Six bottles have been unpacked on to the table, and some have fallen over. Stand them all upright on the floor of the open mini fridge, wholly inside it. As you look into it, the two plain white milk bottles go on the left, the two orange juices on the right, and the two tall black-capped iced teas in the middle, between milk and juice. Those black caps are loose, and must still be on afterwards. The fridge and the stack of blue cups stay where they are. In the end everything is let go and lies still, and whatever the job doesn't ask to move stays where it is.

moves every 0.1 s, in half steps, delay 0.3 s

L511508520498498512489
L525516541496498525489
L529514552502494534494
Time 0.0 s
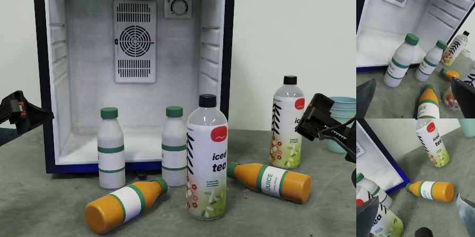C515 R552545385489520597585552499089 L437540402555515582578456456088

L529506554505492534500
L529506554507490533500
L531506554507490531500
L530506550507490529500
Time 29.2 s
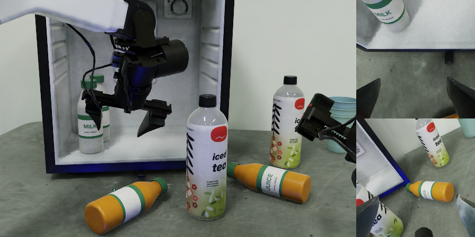C515 R552545385489520597585552499089 L467553432471582549596524515077

L512510462471536499500
L512510462471536497500
L510512462471536497500
L508510462473536496500
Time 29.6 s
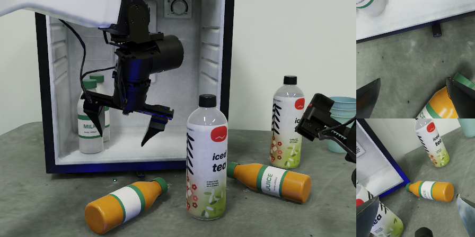C515 R552545385489520597585552499089 L470556425482591538597523490077

L508510462473536496500
L508510462473534494500
L508510464475532494500
L507508468479528495500
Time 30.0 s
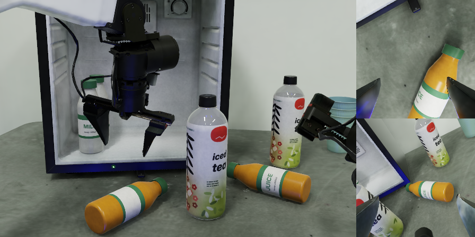C515 R552545385489520597585552499089 L472558419491597524593517466077

L504504473483524497500
L501502484489516498500
L500504488491514497500
L502504488491514497500
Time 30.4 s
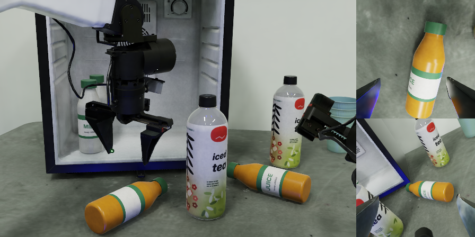C515 R552545385489520597585552499089 L474560413497599511586509449077

L504504485489514498500
L503504483487514496500
L503504483487514496500
L502502489493510497500
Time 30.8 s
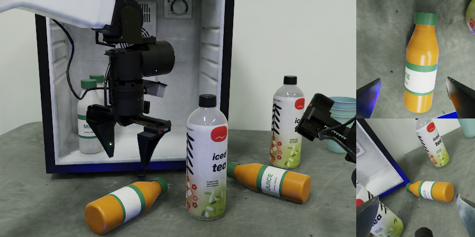C515 R552545385489520597585552499089 L474561410498600506582505442077

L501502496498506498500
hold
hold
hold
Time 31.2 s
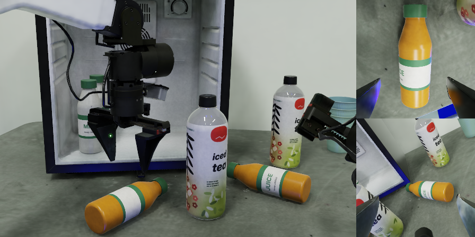C515 R552545385489520597585552499089 L475562408500600501578501438077

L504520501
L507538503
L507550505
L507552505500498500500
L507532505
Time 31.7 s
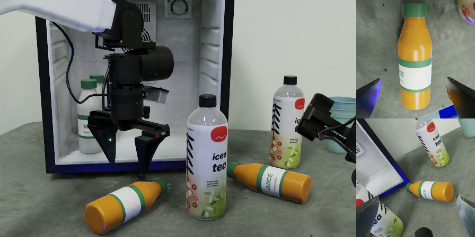C515 R552545385489520597585552499089 L475566408499600501578501437077

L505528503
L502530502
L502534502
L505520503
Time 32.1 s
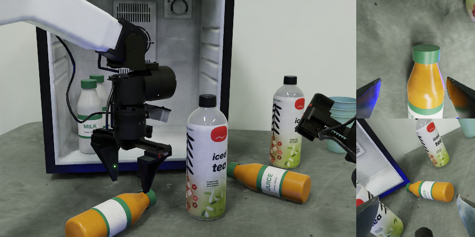C515 R552545385489520597585552499089 L476573409499600501578501437077

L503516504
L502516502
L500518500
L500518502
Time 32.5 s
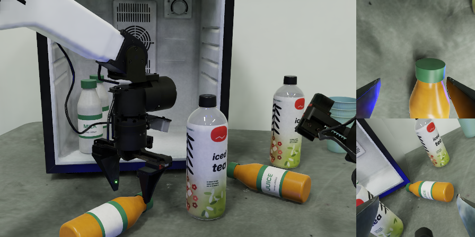C515 R552545385489520597585552499089 L476577409499600501578501437077

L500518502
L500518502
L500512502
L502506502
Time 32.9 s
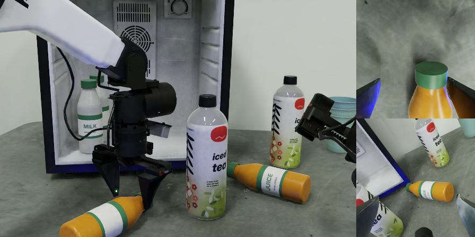C515 R552545385489520597585552499089 L476581409499600501578501438077

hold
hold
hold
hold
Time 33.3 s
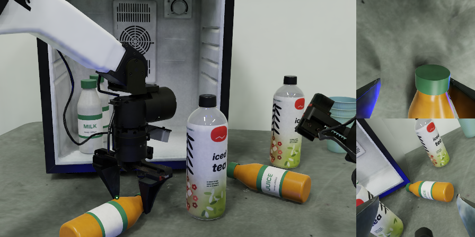C515 R552545385489520597585552499089 L476582409499600501578501438077

L501502484
L505500467500496498500
L501498453
L495496454
L488498461
L487498470502498500500
L488496476
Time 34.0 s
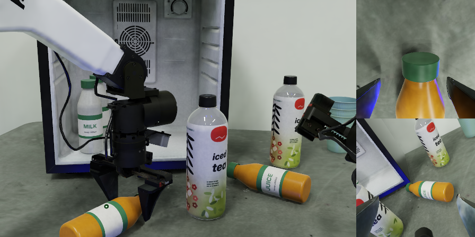C515 R552545385489520597585552499089 L475583401500600500579500439077

L492496487
L492496491
L492498491
L492498487
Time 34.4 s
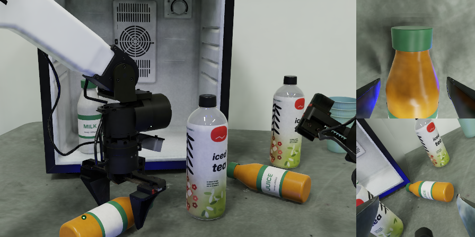C515 R552545385489520597585552499089 L473583396500600500579500439077

L490498487
L490498489
L492496491
L497496494
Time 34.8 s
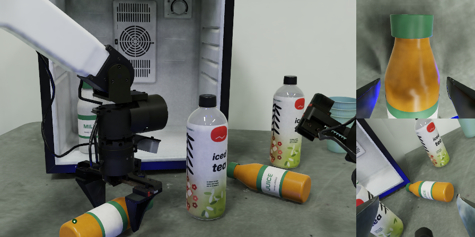C515 R552545385489520597585552499089 L471583394500600500580500439077

hold
hold
hold
hold
